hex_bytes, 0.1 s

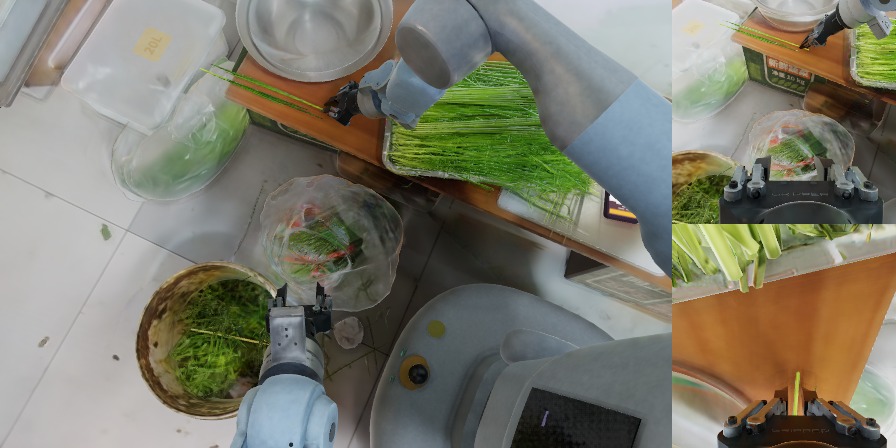R -24 999 518, -51 80 32, -41 10 -91, 15. L -55 778 89, -2 82 57, 100 0 4, 49. Camera 1010, 0 97 24, 100 0 0

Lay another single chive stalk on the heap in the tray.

8058038058017F87FAFE3800800800800800800850
